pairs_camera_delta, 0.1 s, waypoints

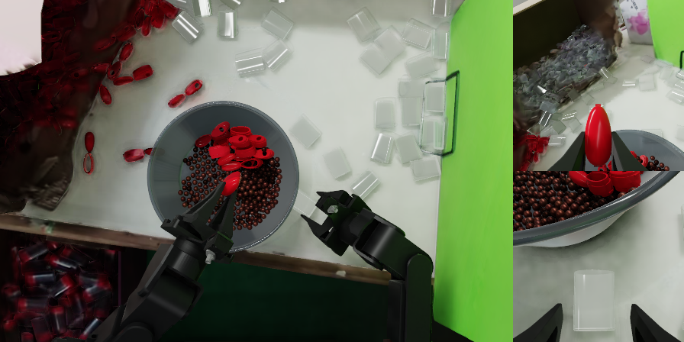R 108 67 1250, -64 -35 68, 58 -81 12, 49. L -45 32 981, 47 -83 29, 78 55 30, 18. Camera 1298, 0 -6 -100

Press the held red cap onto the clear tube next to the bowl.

R: position x=+0 y=+0 z=+0 rotation rx=+0.3 ry=-0.2 rz=+0.0 grip=+1 | L: position x=-8 y=-12 z=+7 rotation rx=-7.6 ry=+2.5 rz=+2.4 grip=-6
